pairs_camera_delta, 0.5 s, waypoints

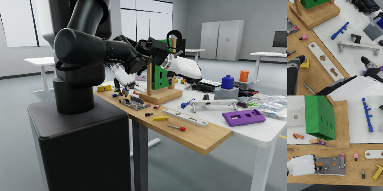R 168 -66 740, 17 46 87, 97 -24 -6, 105, tips -1 73 202, -3 198 213, -13 120 143, -34 125 145, -52 130 146. L -111 1 1029, 3 97 25, 72 15 -68, 30, tips 11 110 206, 12 160 211, 20 120 144, 41 126 145, 59 131 145. Camera 348, -1 -95 -30

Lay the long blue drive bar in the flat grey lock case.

L: position x=-1 y=+6 z=-13 rotation rx=+2.9 ry=+4.4 rz=+2.3 grip=-3
